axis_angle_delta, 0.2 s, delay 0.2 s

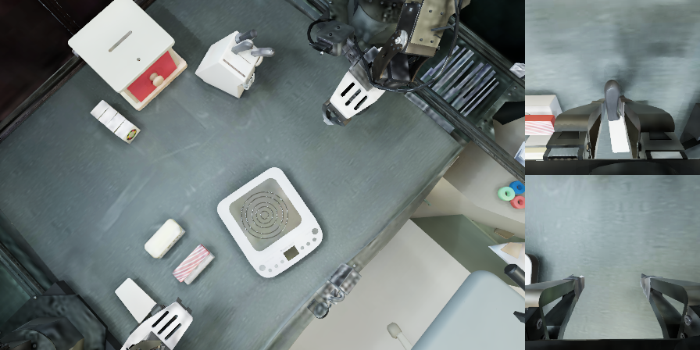R -79 -240 89, 19 21 -96, 0 -98 -21, 61. L -101 283 23, 16 -3 -99, 4 100 -3, 13. Camera -137 24 710, 12 -11 -99, -72 -69 -1

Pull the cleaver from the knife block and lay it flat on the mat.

right position: 0.0 0.0 0.0
left position: 0.6 0.8 -0.7; rotation: 0.72 -0.70 -0.01 2.1; gripper: 0.0
